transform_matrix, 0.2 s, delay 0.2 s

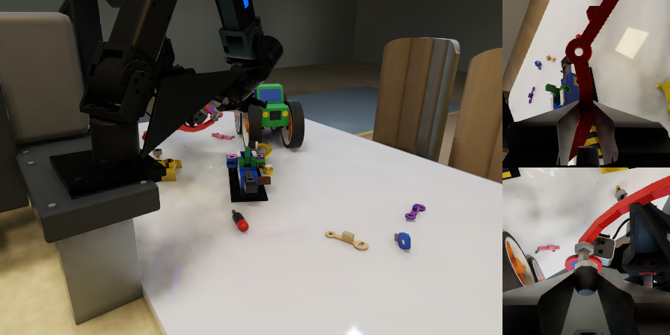R 347 27 181, 7 83 -56, -83 36 43, 21. L 272 67 135, -7 -87 -49, -47 47 -75, 15. Camera -146 -737 383, 56 74 -37, 79 -61 0
right matrix: -0.559 -0.826 0.067 0.347 -0.433 0.360 0.826 0.027 -0.707 0.433 -0.559 0.181; gripper: 0.021
left matrix: -0.880 -0.470 -0.074 0.272 -0.176 0.467 -0.866 0.067 0.442 -0.749 -0.494 0.135; gripper: 0.015

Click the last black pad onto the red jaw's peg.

right matrix: -0.598 -0.796 0.089 0.350 -0.377 0.378 0.845 0.036 -0.707 0.472 -0.527 0.182; gripper: 0.008
left matrix: -0.880 -0.469 -0.074 0.272 -0.176 0.468 -0.866 0.067 0.441 -0.749 -0.494 0.135; gripper: 0.000
